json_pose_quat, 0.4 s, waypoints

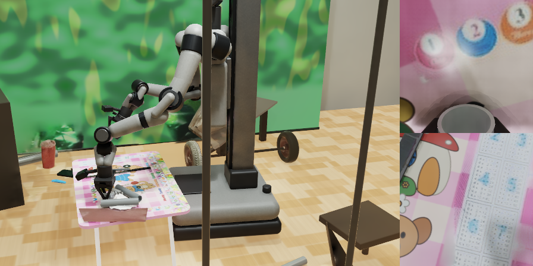R 474 -84 137, 52 23 -82, 41 -91 0, 89. L 493 295 17, 2 1 -100, -15 -99 -1, 25. Base. Camera 338 1914 857, -12 -93 -34, -99 13 0
{"right": {"position": [0.474, -0.084, 0.137], "rotation": [0.062, -0.934, -0.198, -0.291], "gripper": 0.089}, "left": {"position": [0.493, 0.295, 0.017], "rotation": [0.004, -0.997, 0.074, -0.009], "gripper": 0.025}, "base": [0.000, 0.000, 0.000]}

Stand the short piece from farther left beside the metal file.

{"right": {"rotation": [0.061, -0.935, -0.194, -0.289]}, "left": {"position": [0.491, 0.289, 0.014], "rotation": [-0.005, -0.997, 0.073, -0.010], "gripper": 0.000}, "base": [0.000, 0.000, 0.001]}
